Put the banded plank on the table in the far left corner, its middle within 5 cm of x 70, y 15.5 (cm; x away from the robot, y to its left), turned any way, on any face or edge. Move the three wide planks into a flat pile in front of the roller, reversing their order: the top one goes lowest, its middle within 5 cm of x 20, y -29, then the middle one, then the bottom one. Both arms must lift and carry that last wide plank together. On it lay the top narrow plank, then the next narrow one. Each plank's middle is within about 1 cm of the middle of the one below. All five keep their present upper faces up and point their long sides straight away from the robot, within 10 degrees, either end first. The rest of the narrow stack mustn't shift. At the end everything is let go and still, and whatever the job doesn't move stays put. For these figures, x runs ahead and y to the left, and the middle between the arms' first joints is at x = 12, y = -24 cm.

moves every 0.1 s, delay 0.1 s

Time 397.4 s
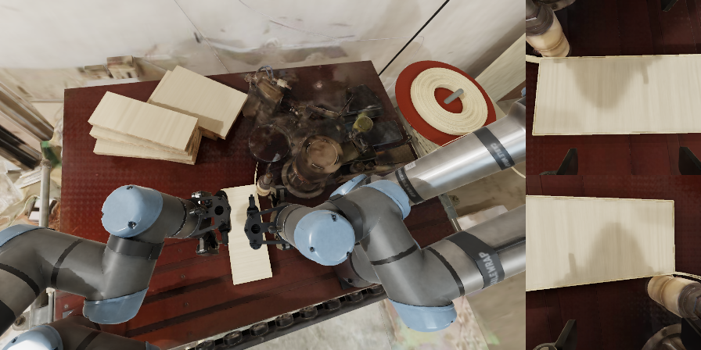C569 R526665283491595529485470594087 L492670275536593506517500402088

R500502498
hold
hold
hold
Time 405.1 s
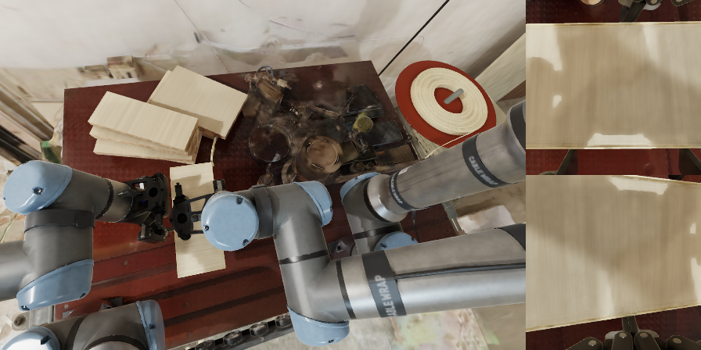C569 R491662288491595529481469593000 L460666282536593507519500402088

R474487508 L481490508
R475488508 L481491508
R475488509 L481491509
R475489509 L481492509500499499500
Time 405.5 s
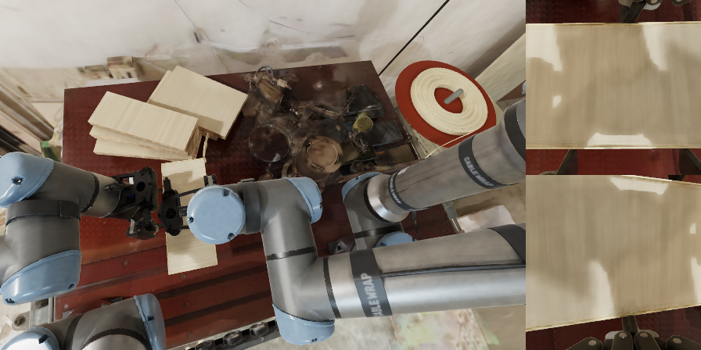C569 R486659290490595529481469593000 L455663284536593507520500402088

R474489510500499501500 L481492509
R474490510 L481493509
R474490510 L481493510
R474490510 L481493510
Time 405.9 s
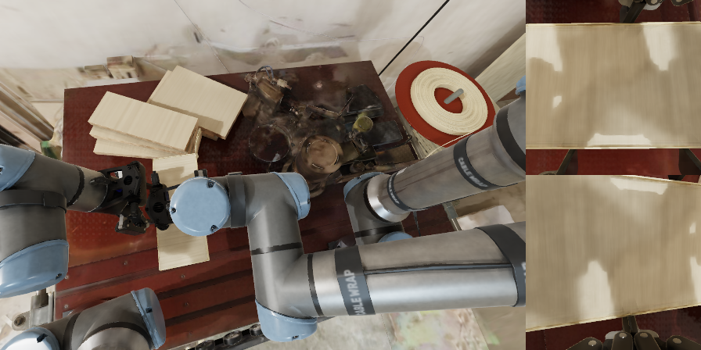C569 R480658292490595530480469593000 L450662286536593507520500402088

R474490510 L481493510
R475490509 L481493509
R475490509 L482493509
R475490510 L482494510500499499500
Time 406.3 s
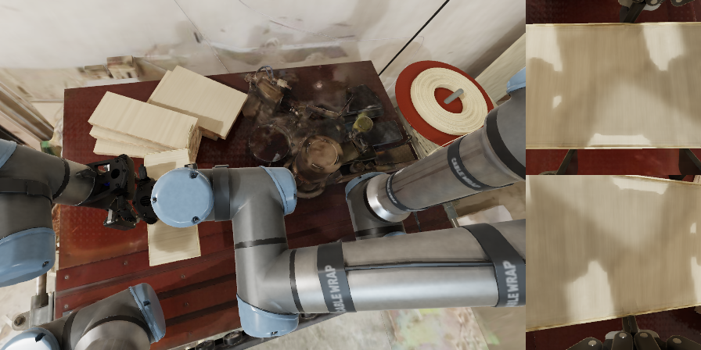C569 R475656295491595530480469593000 L445660289536593507521500402088

R475491510499499502500 L481494510
R474491511 L481495510
R474491511 L481495511
R474491511 L481495511
